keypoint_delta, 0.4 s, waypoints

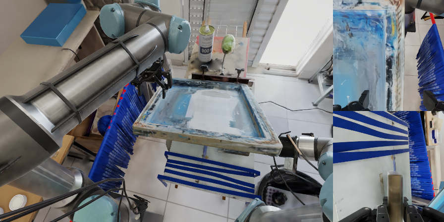R 230 699 268, -77 53 35, -48 -85 22, 24. L -122 528 405, -12 90 -42, -98 -4 19, 88. Camera 775, -11 84 53, 99 13 0

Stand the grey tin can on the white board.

R494507501518528492490490505 L500500500496500501505500499
